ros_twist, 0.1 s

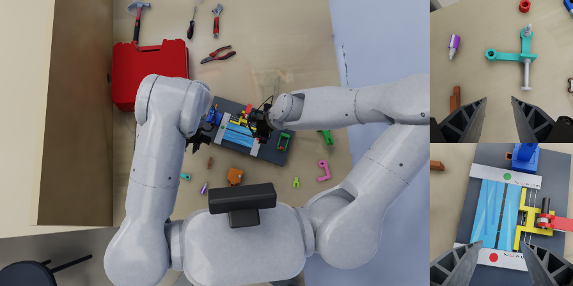R 357 -131 105, 17 30 -94, 96 -28 8, 40. L 307 110 84, -38 15 -91, 42 91 -3, 27. Camera 22 50 1057, 30 -3 -95, -10 -99 0

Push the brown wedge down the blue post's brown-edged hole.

right_twist: {linear: {x: -0.018, y: -0.065, z: 0.090}, angular: {x: -0.22, y: -0.13, z: 0.39}}
right_gripper: {position: 0.040}
left_twist: {linear: {x: -0.017, y: -0.122, z: -0.065}, angular: {x: 0.13, y: 0.05, z: 0.13}}
left_gripper: {position: 0.028}
